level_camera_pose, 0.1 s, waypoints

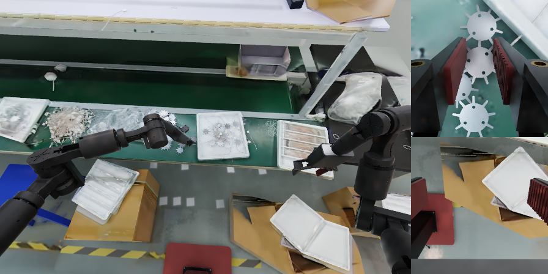R 405 726 252, 0 100 0, 100 0 -4, 86. L -81 838 465, 27 92 29, 73 0 -68, 25. Camera 862, 0 86 50, 100 0 0
R601681313500600500600500496086 L480710366527592529573500432025

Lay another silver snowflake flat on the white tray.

R601681313500600501600500496086 L480703367528592529573499432000
